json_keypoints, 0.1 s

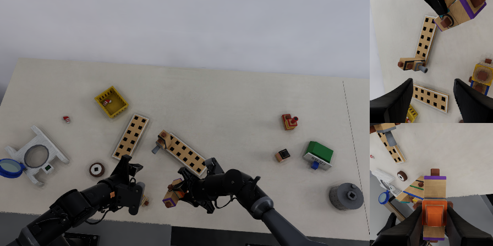R 186 -21 148, 2 69 -73, -61 -57 -55, 31. L 215 112 197, 47 -40 -79, -78 23 -58, 56. Camera 71 -36 966, 39 2 -92, 6 -100 0
{"right": {"points": [183.8, -102.8, 235.8, 201.0, -6.1, 162.3, 170.3, -35.1, 134.4]}, "left": {"points": [158.4, 160.1, 291.8, 185.0, 121.2, 175.1, 244.2, 103.5, 219.2]}}

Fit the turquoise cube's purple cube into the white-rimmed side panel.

{"right": {"points": [186.6, -99.3, 248.1, 196.6, -7.5, 170.8, 183.4, -17.6, 159.7]}, "left": {"points": [143.4, 132.9, 294.4, 169.5, 101.8, 175.4, 214.2, 60.8, 219.5]}}
